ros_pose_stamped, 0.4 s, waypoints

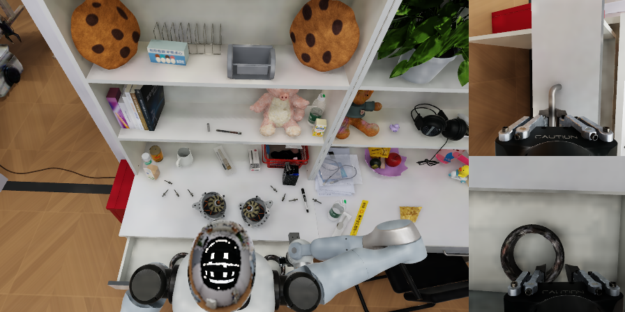R 192 -256 -3, 6 6 -100, 7 -100 -6, 31. L 44 359 -79, 86 0 -50, 50 1 86, 10. Camera -143 -26 1368, 57 2 -82, 5 -100 1
right_pose: {position: {x: 0.1919, y: -0.2564, z: -0.0029}, orientation: {x: -0.998, y: -0.033, z: -0.033, w: 0.029}}
right_gripper: {position: 0.0307}
left_pose: {position: {x: 0.0441, y: 0.3589, z: -0.0792}, orientation: {x: 0.611, y: 0.614, z: 0.351, w: 0.355}}
left_gripper: {position: 0.0100}

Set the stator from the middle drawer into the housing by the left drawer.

right_pose: {position: {x: 0.2020, y: -0.2567, z: -0.0082}, orientation: {x: -0.997, y: -0.083, z: -0.003, w: 0.003}}
right_gripper: {position: 0.0317}
left_pose: {position: {x: 0.0442, y: 0.3589, z: -0.0792}, orientation: {x: 0.611, y: 0.614, z: 0.351, w: 0.355}}
left_gripper: {position: 0.0000}
